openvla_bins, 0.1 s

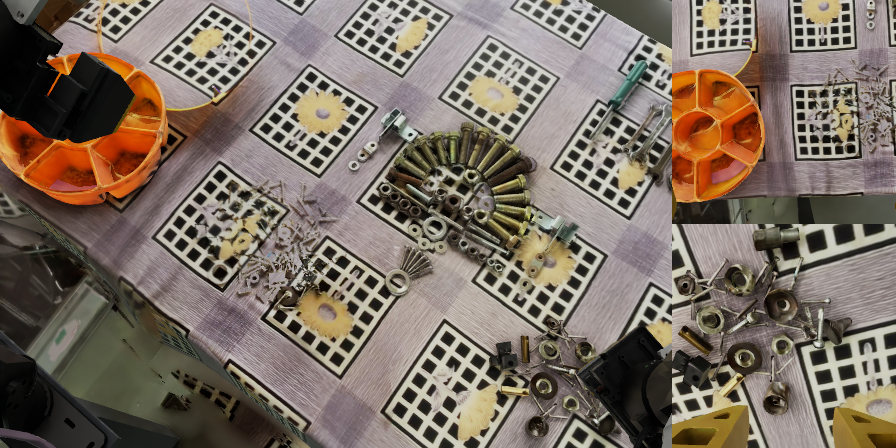R 273 166 613, 8 27 96, 59 76 -27, 34. L -216 -128 523, 29 -2 96, 78 59 -22, 94. Camera 749, 0 -37 -93

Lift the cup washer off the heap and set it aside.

130 128 136 126 127 131 93 128 128 128 128 128 128 255
